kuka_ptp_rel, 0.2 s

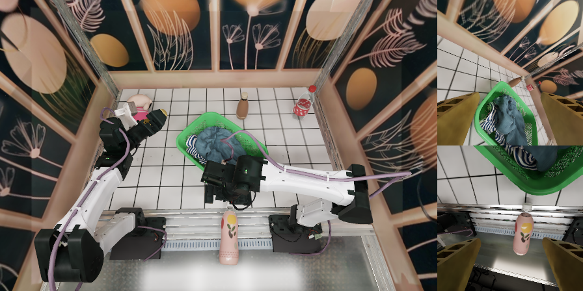R joints 77 83 74 -70 -4 76, 62 -26 174, -3 19 -98, -2 -98 -19, 92. L joints -1 59 36 11 28 -42, 345 215 272, 85 -49 -18, -22 -65 72, 92. Camera -111 -2 849, 50 -1 -87, -2 -100 0

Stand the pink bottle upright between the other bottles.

R: PTP_REL {A1 5.70, A2 2.59, A3 -1.14, A4 0.05, A5 -2.14, A6 5.07}
R: GRIP(93.0)
L: GRIP(92.9)
